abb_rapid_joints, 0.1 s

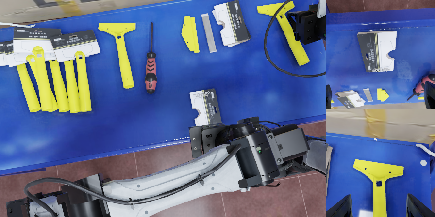R joints -23 77 41 -14 -22 -22, 340 -388 99, 70 10 -71, 13 -99 -1, 55. L joints -84 128 119 -79 -21 99, 105 -125 113, 35 -1 -93, 4 100 1, 97. Camera 75 7 799, 15 -3 -99, -20 -98 0
T_ROB_R: MoveAbsJ [-23.1,76.9,40.9,-13.6,-21.5,-22.4], vmax, fine, tool0;
T_ROB_R: g_MoveTo 55.3;
T_ROB_L: MoveAbsJ [-84.0,127.6,119.2,-78.6,-20.8,99.1], vmax, fine, tool0;
T_ROB_L: g_MoveTo 96.6;

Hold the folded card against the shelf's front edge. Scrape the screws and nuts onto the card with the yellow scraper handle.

T_ROB_R: MoveAbsJ [-22.9,76.6,41.2,-13.1,-22.0,-23.0], vmax, fine, tool0;
T_ROB_R: g_MoveTo 55.6;
T_ROB_L: g_MoveTo 98.2;
